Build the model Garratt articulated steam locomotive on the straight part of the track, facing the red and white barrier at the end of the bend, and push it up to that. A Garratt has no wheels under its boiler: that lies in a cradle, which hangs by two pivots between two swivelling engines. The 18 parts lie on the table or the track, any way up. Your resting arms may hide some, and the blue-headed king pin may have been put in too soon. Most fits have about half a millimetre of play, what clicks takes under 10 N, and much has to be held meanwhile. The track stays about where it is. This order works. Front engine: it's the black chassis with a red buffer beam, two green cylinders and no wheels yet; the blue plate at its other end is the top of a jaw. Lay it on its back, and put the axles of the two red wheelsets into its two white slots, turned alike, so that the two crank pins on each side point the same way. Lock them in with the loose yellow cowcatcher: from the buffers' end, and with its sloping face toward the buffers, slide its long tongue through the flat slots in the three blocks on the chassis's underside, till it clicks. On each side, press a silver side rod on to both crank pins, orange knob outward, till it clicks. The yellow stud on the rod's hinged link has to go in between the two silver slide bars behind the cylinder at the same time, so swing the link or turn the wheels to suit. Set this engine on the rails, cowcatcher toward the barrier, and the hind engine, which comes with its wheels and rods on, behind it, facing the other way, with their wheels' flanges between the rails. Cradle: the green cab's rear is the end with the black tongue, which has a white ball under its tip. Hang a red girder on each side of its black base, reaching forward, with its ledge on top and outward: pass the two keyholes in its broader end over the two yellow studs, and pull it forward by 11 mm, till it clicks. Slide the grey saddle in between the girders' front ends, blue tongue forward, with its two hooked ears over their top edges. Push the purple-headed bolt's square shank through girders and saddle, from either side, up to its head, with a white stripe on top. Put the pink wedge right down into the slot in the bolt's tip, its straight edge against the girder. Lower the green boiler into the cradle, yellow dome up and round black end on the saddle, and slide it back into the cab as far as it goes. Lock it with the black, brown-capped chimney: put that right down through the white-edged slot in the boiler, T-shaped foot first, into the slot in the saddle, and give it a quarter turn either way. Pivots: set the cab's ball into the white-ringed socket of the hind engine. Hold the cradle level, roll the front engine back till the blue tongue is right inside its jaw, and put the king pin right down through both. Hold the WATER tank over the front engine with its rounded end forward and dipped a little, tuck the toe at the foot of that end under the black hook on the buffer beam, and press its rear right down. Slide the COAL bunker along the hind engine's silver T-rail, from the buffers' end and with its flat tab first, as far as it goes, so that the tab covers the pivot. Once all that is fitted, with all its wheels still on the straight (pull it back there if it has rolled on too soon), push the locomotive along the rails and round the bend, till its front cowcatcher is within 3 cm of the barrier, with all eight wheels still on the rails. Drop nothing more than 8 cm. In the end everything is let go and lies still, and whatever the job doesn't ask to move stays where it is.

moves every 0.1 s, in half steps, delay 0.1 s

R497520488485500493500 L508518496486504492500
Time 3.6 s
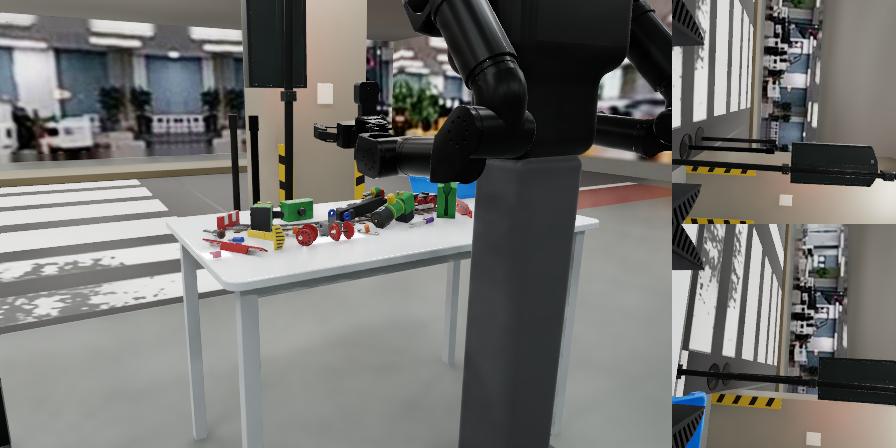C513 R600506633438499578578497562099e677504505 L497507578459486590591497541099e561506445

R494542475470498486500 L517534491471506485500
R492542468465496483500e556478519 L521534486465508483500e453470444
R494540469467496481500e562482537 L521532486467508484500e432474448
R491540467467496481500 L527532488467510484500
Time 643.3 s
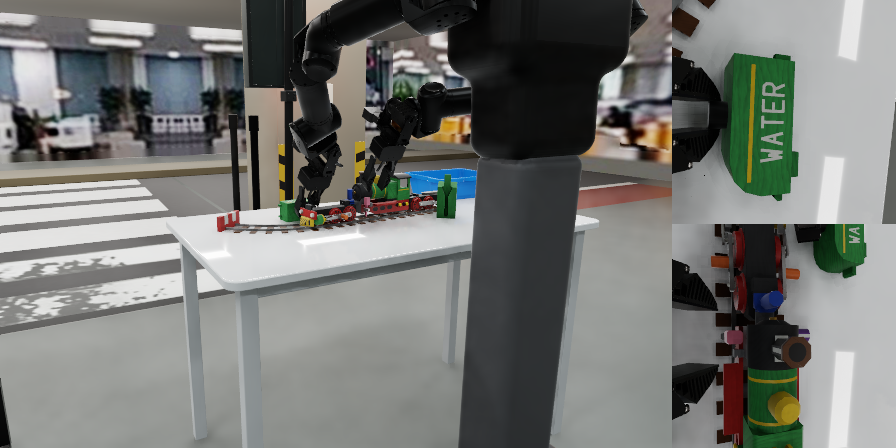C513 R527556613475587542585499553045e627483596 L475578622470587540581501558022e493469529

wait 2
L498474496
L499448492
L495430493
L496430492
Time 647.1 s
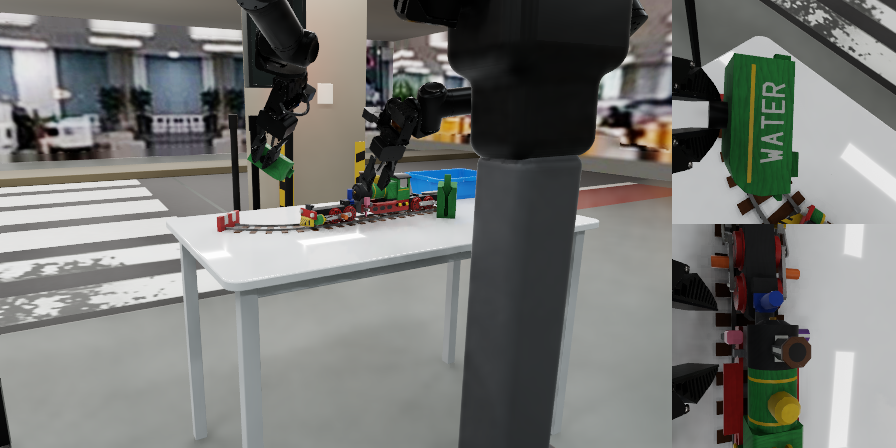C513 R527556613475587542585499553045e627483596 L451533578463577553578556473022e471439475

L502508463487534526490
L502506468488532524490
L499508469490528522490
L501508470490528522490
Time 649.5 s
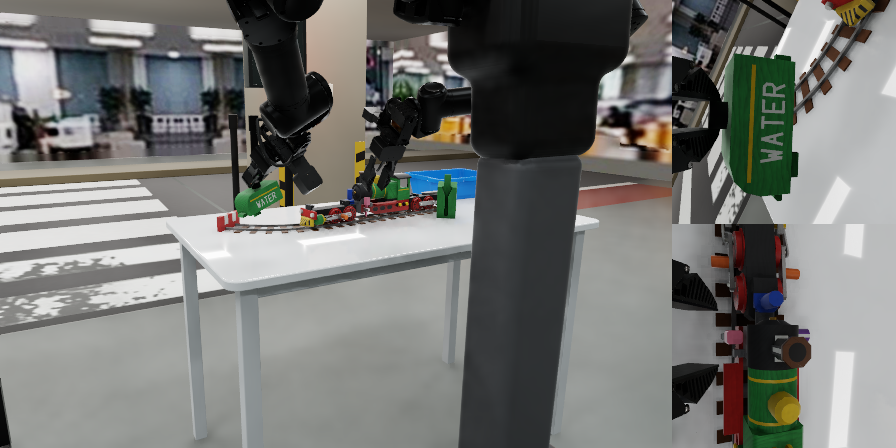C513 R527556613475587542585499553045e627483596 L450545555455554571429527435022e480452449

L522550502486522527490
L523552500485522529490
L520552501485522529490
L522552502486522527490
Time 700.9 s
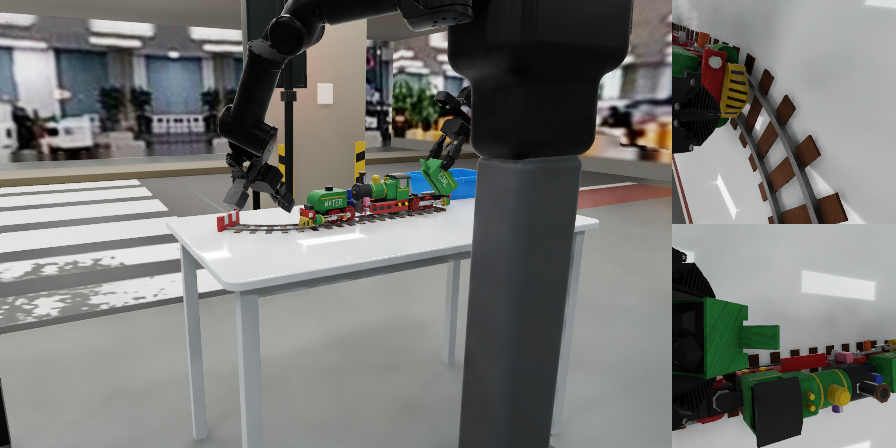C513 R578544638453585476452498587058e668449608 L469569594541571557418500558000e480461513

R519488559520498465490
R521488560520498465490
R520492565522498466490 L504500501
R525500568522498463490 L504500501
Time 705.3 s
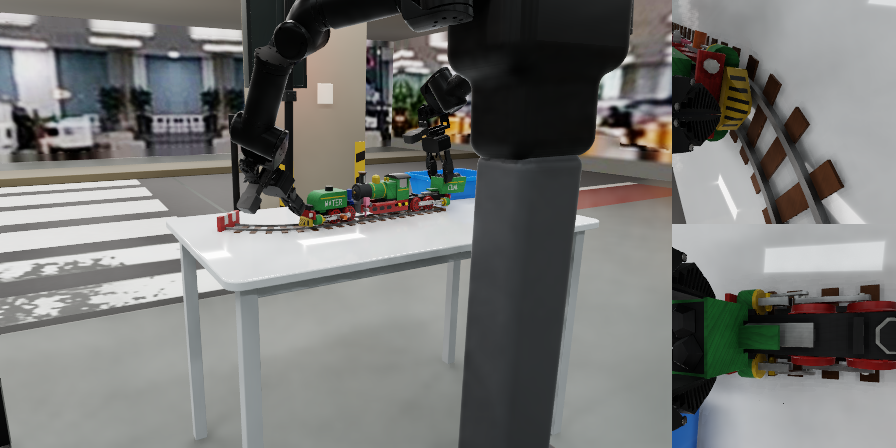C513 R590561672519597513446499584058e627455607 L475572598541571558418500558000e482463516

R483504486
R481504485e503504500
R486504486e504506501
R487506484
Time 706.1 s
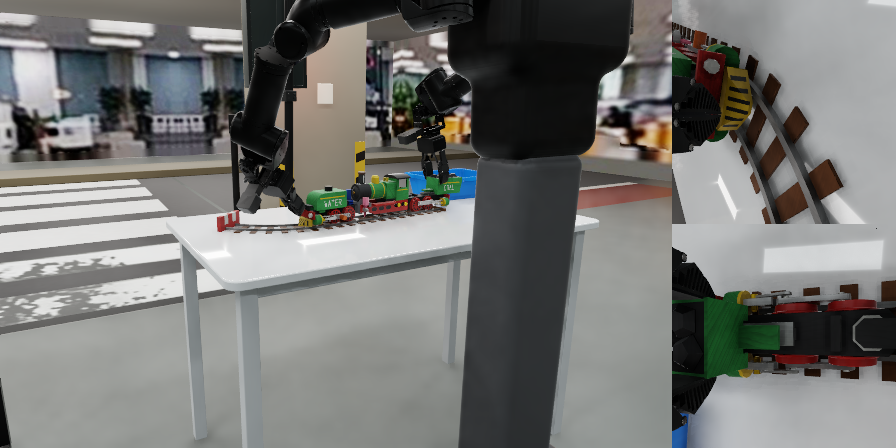C513 R586561670519597514447499585058e625457607 L475572598541571558418500558000e482463516

R481504485
R480504484
R483504486
R486504489
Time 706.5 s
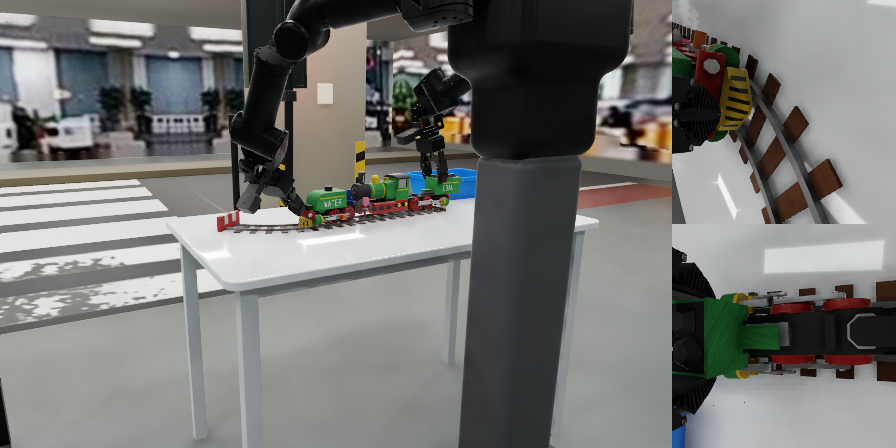C513 R585561669520597514447499585058e624457606 L475572598541571558418500558000e482463516

R488504490
R488504490e506502502
R490504490
R490504490
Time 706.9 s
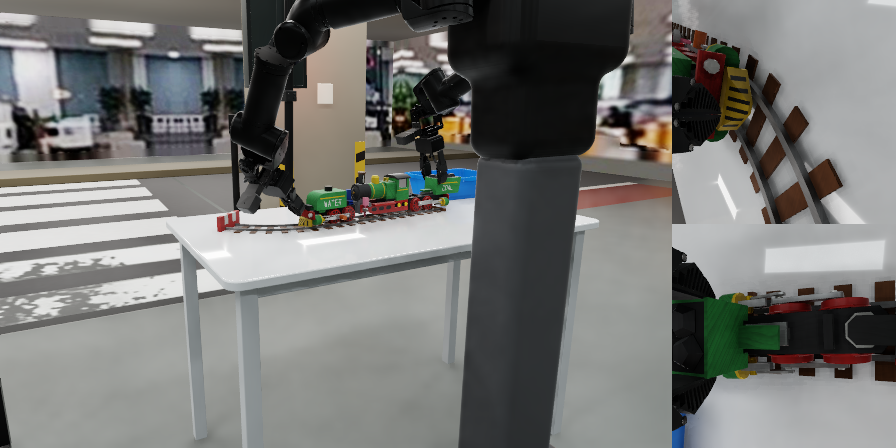C513 R585561669519597514447499585058e624457606 L475572598540571558418500558000e482463516

R492504491
R493502492
R493502492
R493502492
R493502492
R493502492
R493504492
R493504492
R493502492
R493502492
R493502492
R484502488499498502506
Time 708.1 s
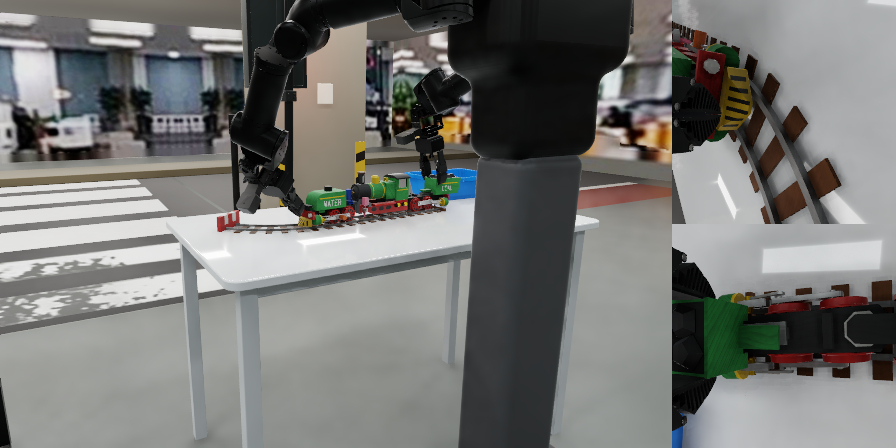C513 R585561668519597514447499585058e624457606 L475572598540571558418500558000e482463516

R477502481
R469502478500498500500
R472500480
R468502477 L503498502
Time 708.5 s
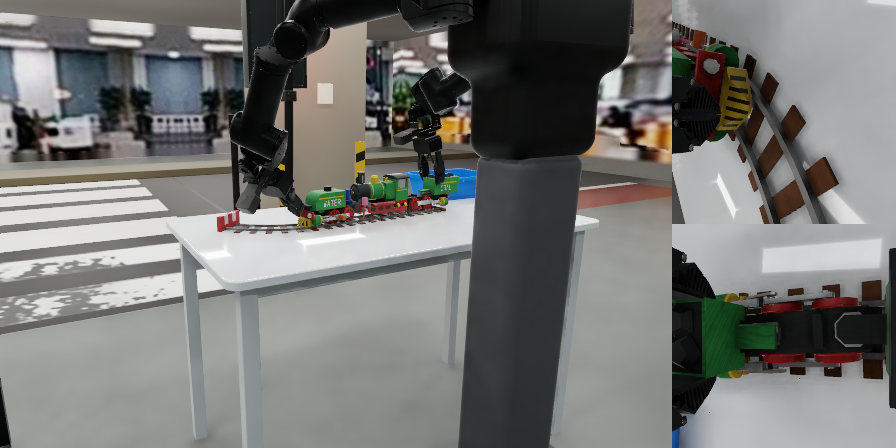C513 R582561667520597515448498585058e622457606 L474572598540571558418500557000e482463516

R463504473 L507498503
R457504471497494500500 L511496506
R455504469 L514494508
R457506468496496502500 L515494510
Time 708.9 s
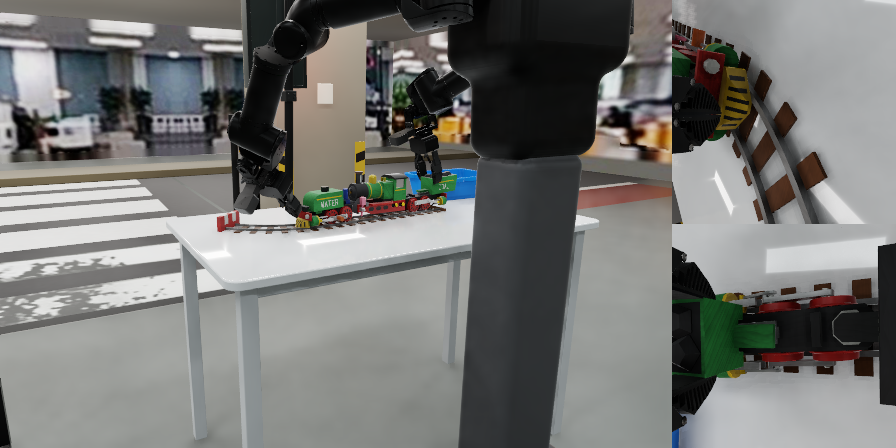C513 R580560666522596516448498586058e620457605 L473573597539572558417499556000e482463516

R455508467496494505500 L520494511
R472504478e498514496 L518496509
R478504483e501516496 L515496510
R475504480 L515496510
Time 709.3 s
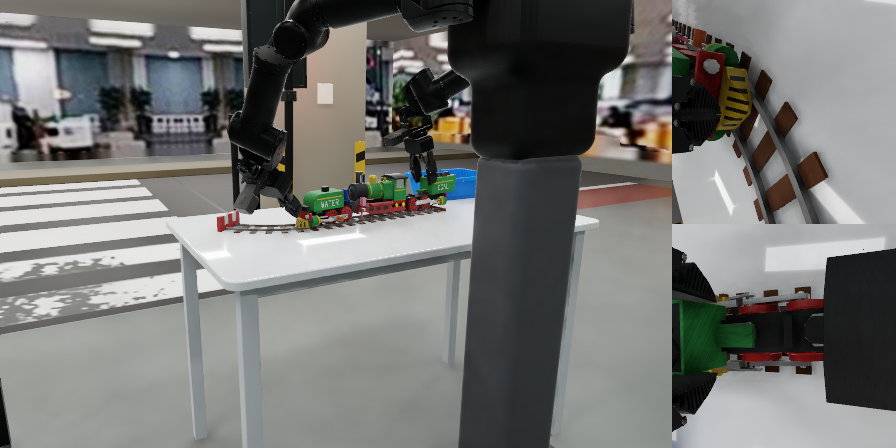C513 R575561663521596516447498585058e618459604 L473573597539572558417499556000e482463516

R475504480 L517494508
R472504478 L518494509
R470504476 L518494509
R467504474 L518494509
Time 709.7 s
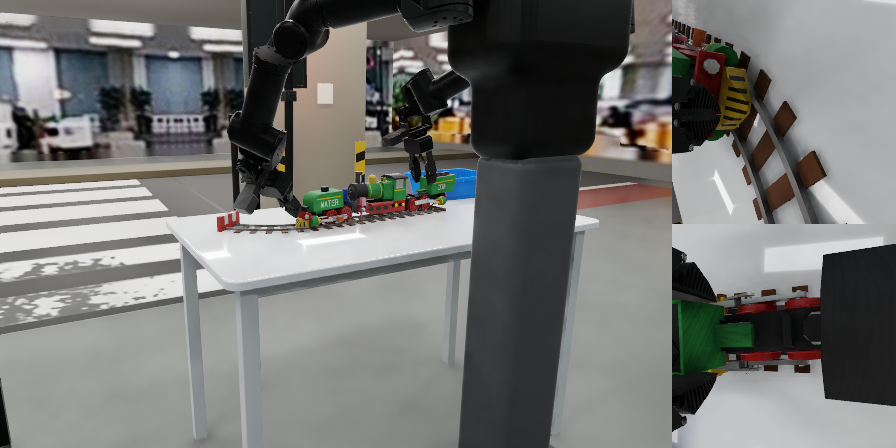C513 R570561659519597514446498584056e617459603 L475572598540571558418500557000e482463516

R495502496 L505498504
R503502502502504497506 L490500497
R500500500500500500500 L490500497
R500500500 L493502497
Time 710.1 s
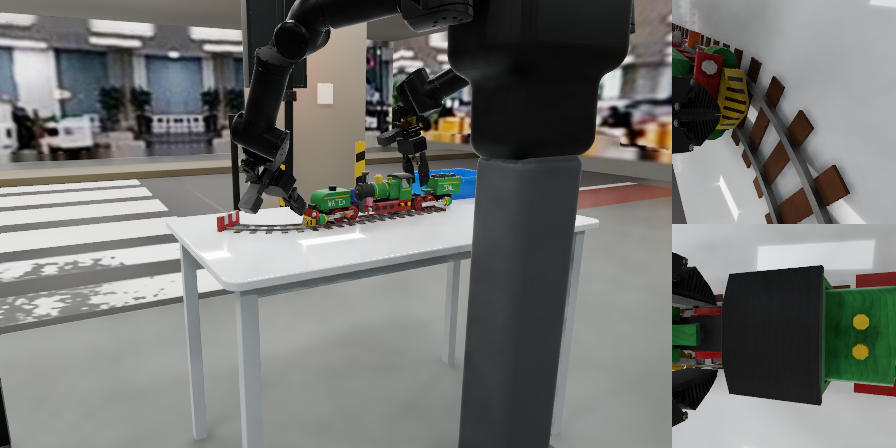C513 R568561658518597514445498584053e615460602 L476572599541570558418500558000e482463517

R506500505501502498506 L496500499
R507498508
R509498507
R512500507501502498506
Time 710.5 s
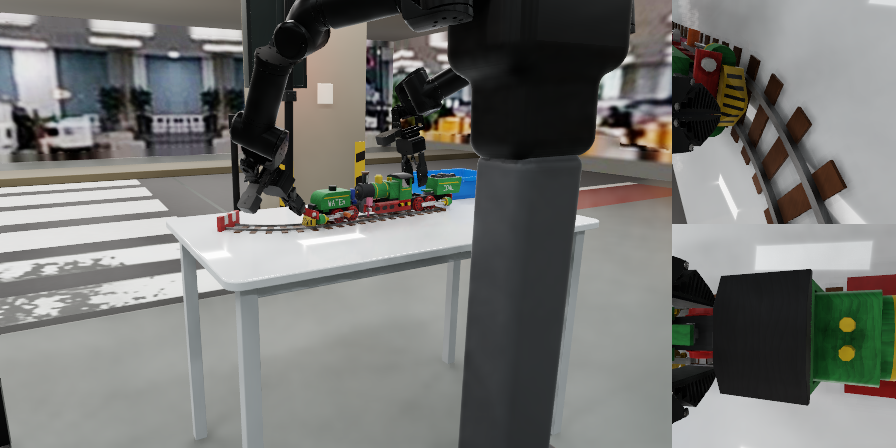C513 R567561657518597514445498583049e615460602 L476572599541571558418500558000e482463517

R511500506
R509500507
R506500505501502498506
R506500502
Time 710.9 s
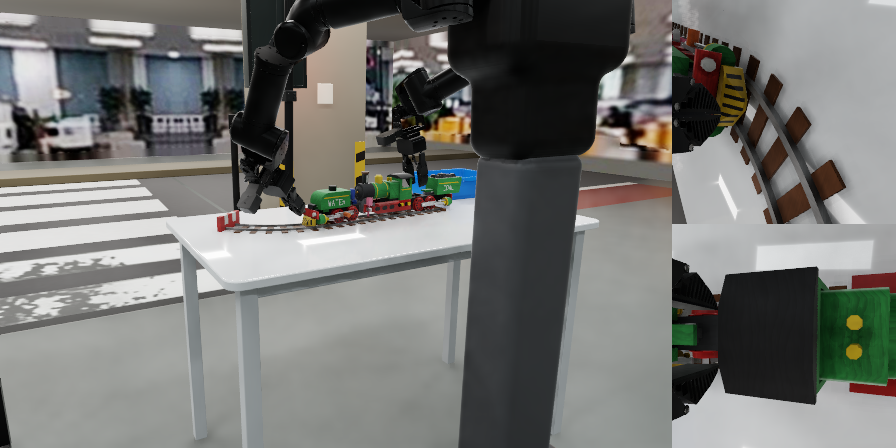C513 R568561658518597514446498584046e615460602 L476572599541571558418500558000e482463517

hold
R500500500500500500506
hold
hold
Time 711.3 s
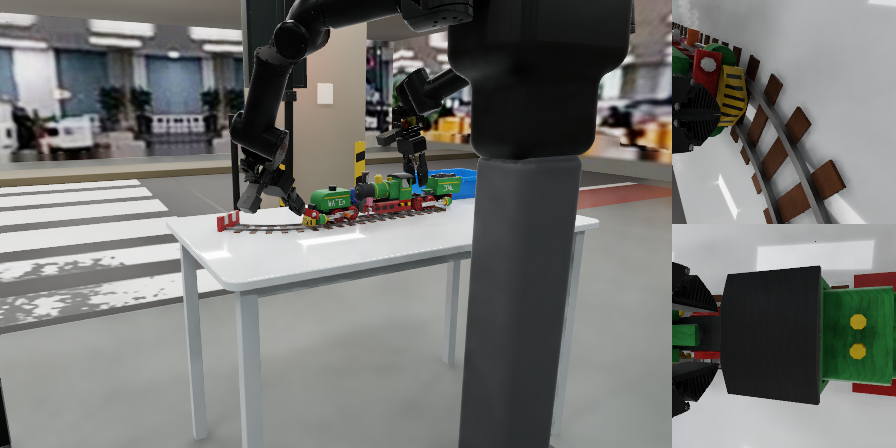C513 R568561658518597514446498584042e615460602 L476572599541571558418500558000e482463517

R502500501500500500506
hold
hold
R500500500500500500506
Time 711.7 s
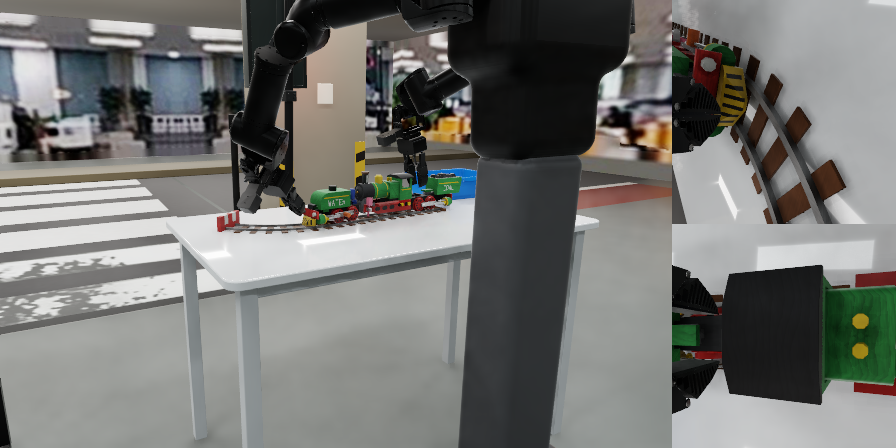C513 R568561658518597514446498584039e615460602 L476572599541571558418500558000e482463517

hold
hold
R500500500500500500506
hold
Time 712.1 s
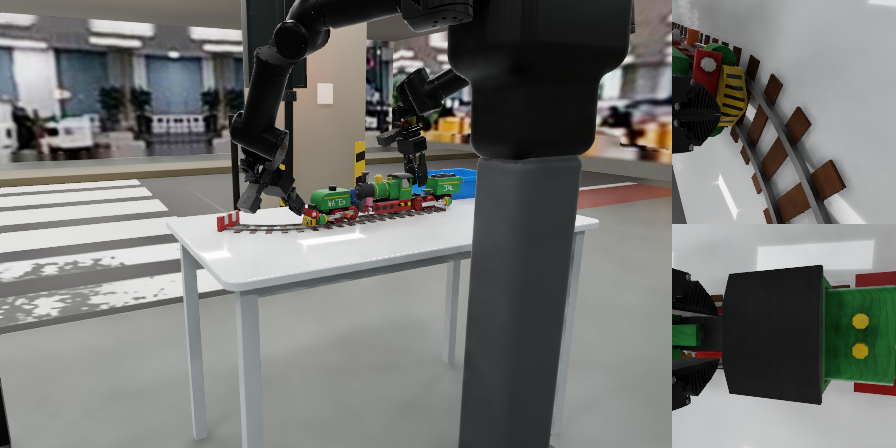C513 R568561658518597514446498584036e615460602 L476572599541571558418500558000e482463517

hold
R500500500500500500506
hold
hold
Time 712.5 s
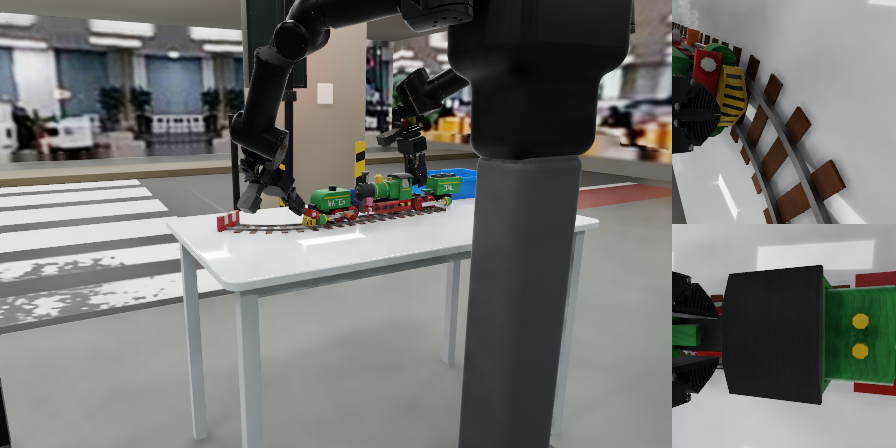C513 R568561658518597514446498584032e615460602 L476572599541571558418500558000e482463517

R500500500500500500506
hold
hold
R500500500500500500506
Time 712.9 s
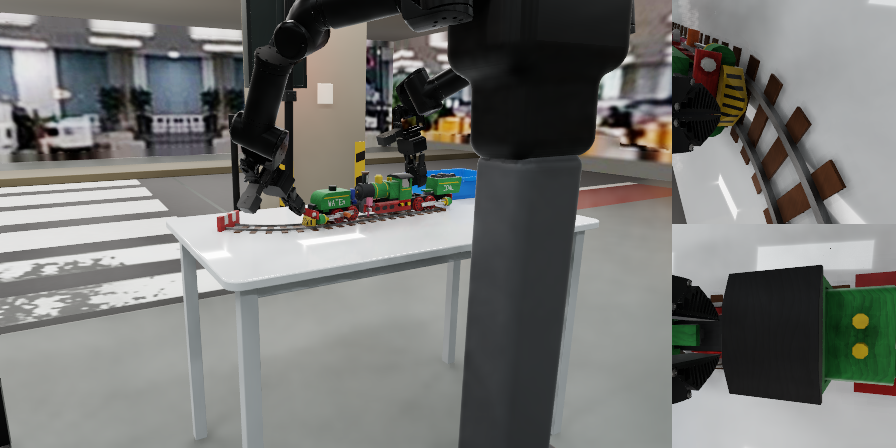C513 R568561658518597514446498584029e615460602 L476572599541571558418500558000e482463517

hold
hold
R500500500500500500506
hold
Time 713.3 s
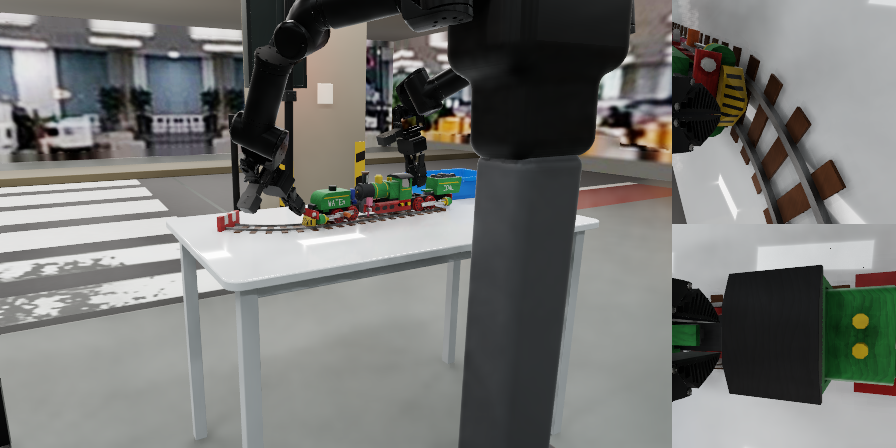C513 R568561658518597514446498584025e615460602 L476572599541571558418500558000e482463517

hold
R500500500500500500506
hold
hold
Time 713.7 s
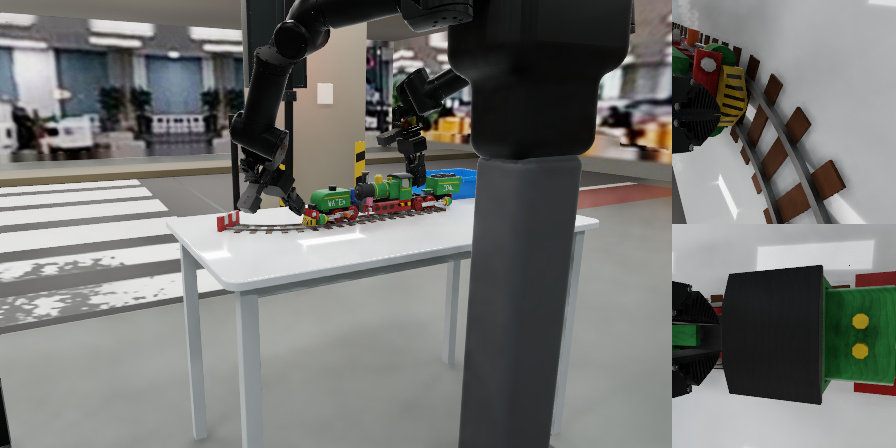C513 R568561658518597514446498584022e615460602 L476572599541571558418500558000e482463517

R500500500500500500506
hold
hold
R500500500500500500506
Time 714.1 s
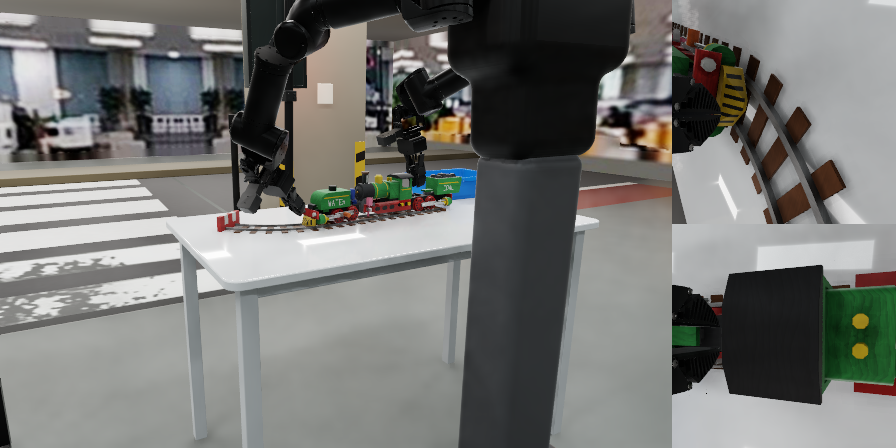C513 R568561658518597514446498584019e615460602 L476572599541571558418500558000e482463517

hold
hold
R500500500500500500506
hold
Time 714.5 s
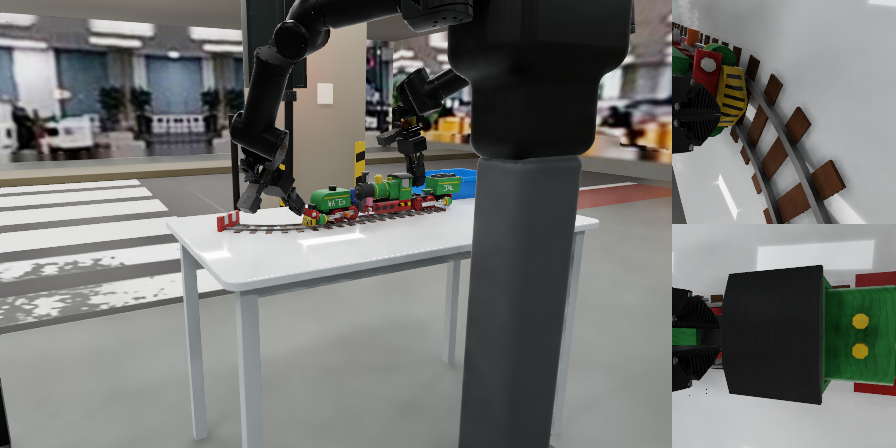C513 R568561658518597514446498584015e615460602 L476572599541571558418500558000e482463517

hold
R500500500500500500506
hold
hold
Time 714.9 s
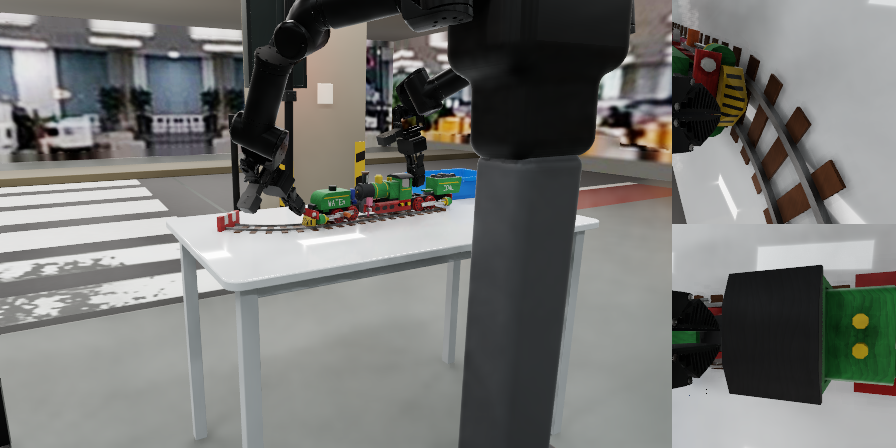C513 R568561658518597514446498584011e615460602 L476572599541571558418500558000e482463517

R500500500500500500506
hold
hold
R500500500500500500506
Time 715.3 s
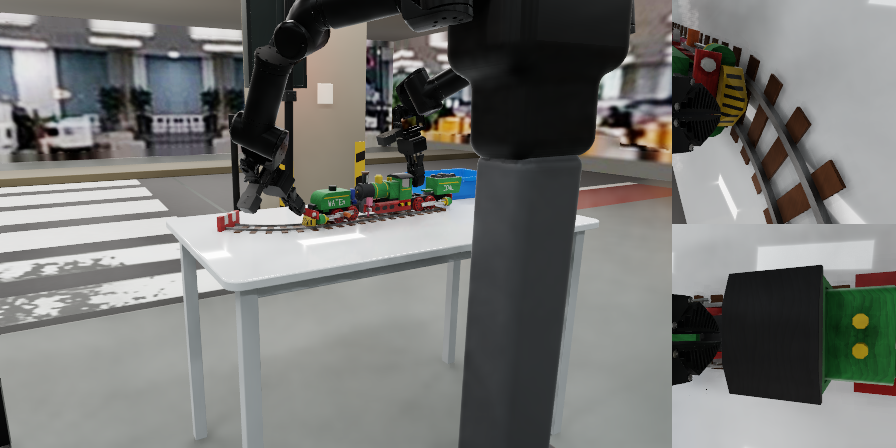C513 R568561658518597514446498584008e615460602 L476572599541571558418500558000e482463517

hold
hold
R500500500500500500506
hold
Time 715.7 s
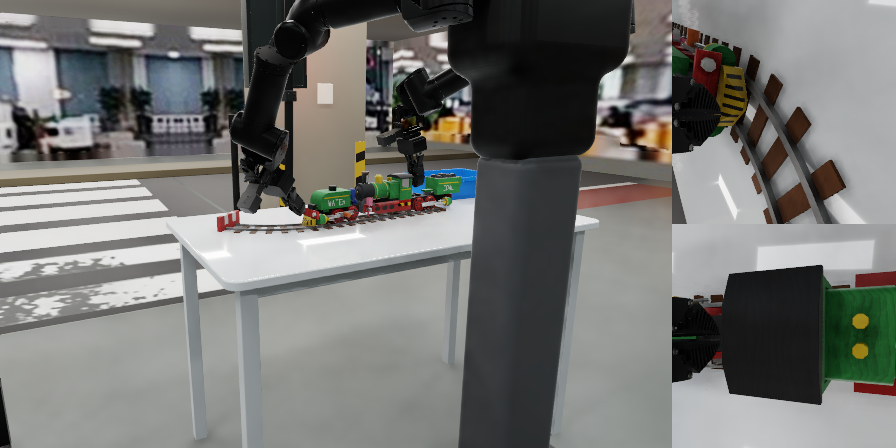C513 R568561658518597514446498584005e615460602 L476572599541571558418500558000e482463517

hold
R500500500500500500506
hold
hold
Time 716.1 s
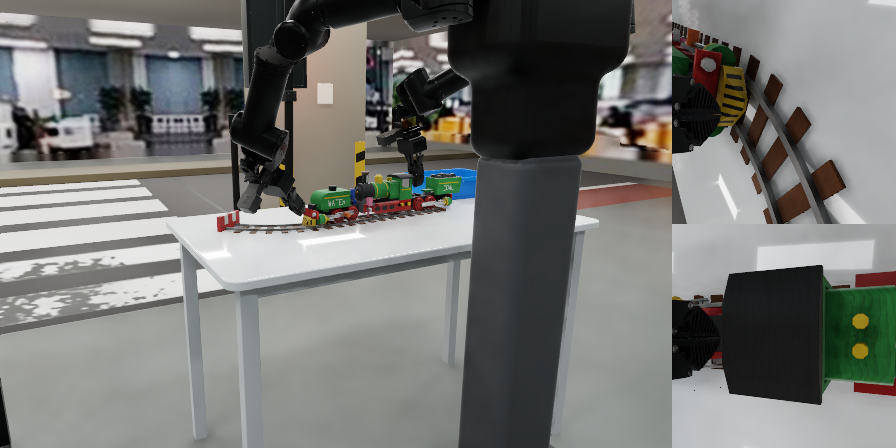C513 R568561658518597514446498584002e615460602 L476572599541571558418500558000e482463517

R500500500500500500506
hold
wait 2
R500470500
R500440500
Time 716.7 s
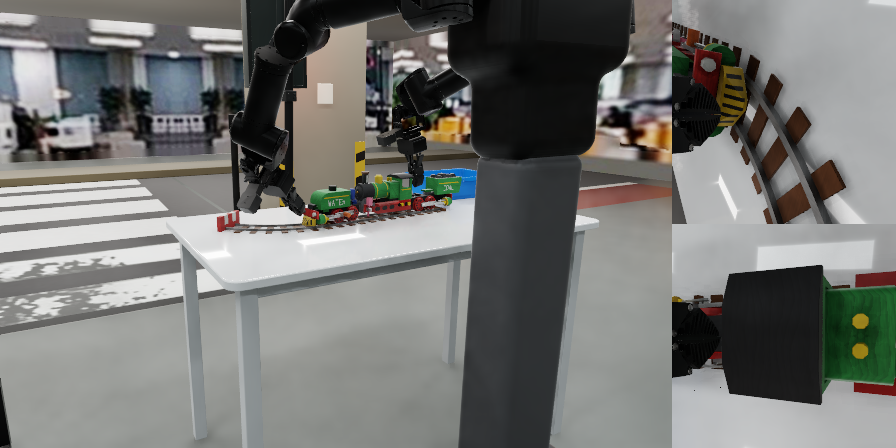C513 R568560658519597514446498584000e616459603 L476572599541571558418500558000e482463517

R509428517502500504500
R520436529502502507500
R549450557503508512500
R564460577503510518500
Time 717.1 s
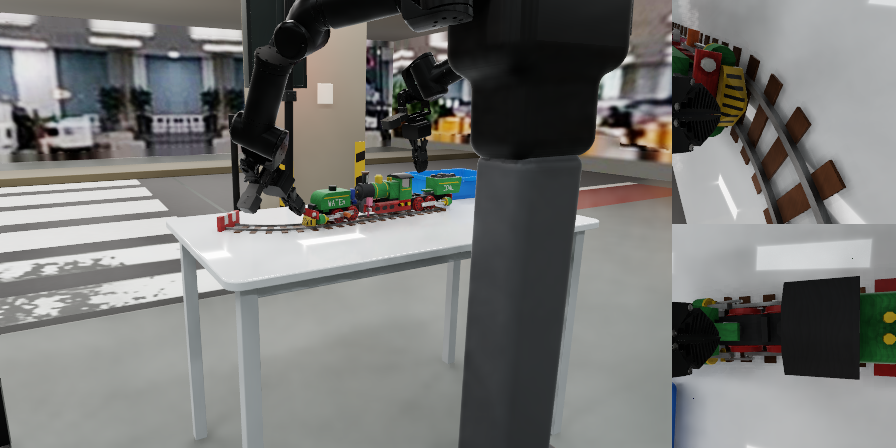C513 R572548662516598514447496585000e624451607 L476572599541571558418500558000e482463517

R578464588503512518500
R573464584503512518500
R572462589505512519500
R578462591505512519500
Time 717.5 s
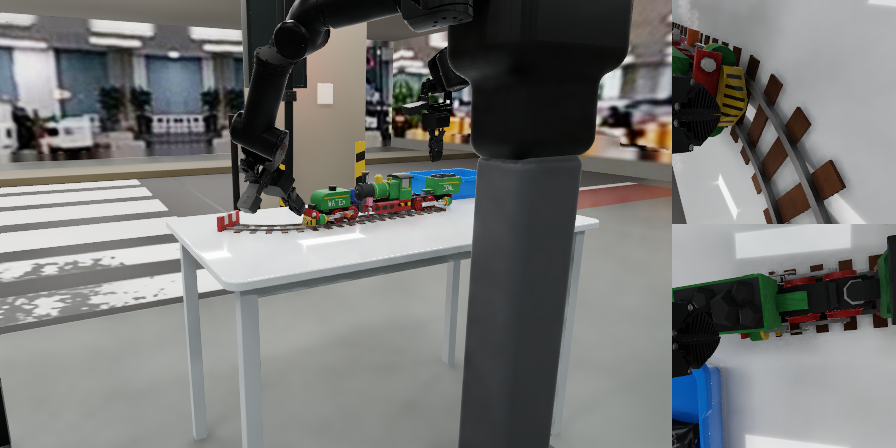C513 R587541679504599516455488588000e638448611 L476572599541571558418500558000e482463517

R577462590505514519500
R577462590505514519500
R578470585504514521500
R580476579502514520500
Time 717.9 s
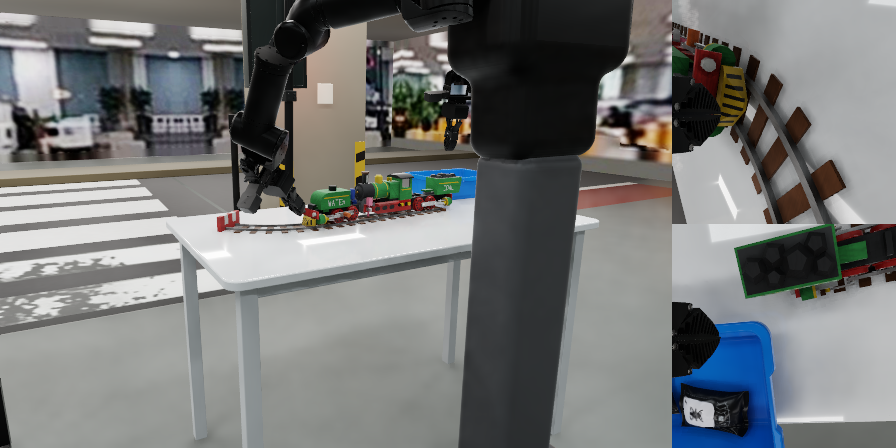C513 R602534697491598519464479591000e647448611 L476572599541571558418500558000e482463517

R560516537501518524500
R537552499500520528500
R522584459496518530500
R495596439495516535500
